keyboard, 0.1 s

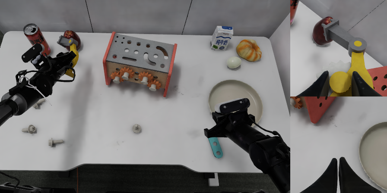R 233 664 239, -22 73 65, 95 1 31, 0. L -252 680 446, 8 57 81, 78 -54 30, 25. Camera 851, 2 91 41, 100 -3 0

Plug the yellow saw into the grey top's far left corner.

L> d10 r10 w4 k1 l4 x25
